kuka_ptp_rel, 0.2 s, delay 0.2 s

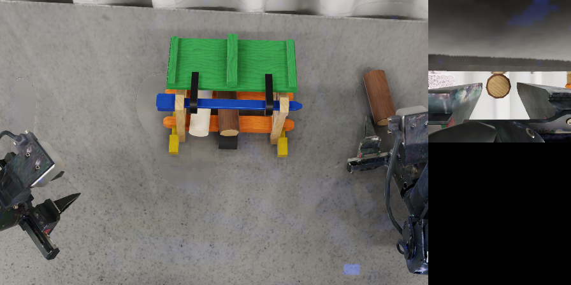R joints -7 154 57 77 -17 -5, 509 -266 20, 93 18 -34, -19 98 0, 53. L joints 10 104 42 -1 37 52, 358 208 125, 47 -54 -70, 77 64 1, 36. Camera 163 2 834, 35 1 -94, 2 -100 0

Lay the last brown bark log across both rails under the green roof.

R: PTP_REL {A1 -0.08, A2 0.08, A3 -0.03, A4 0.23, A5 -0.27, A6 0.23}
R: GRIP(11.5)
L: GRIP(34.3)
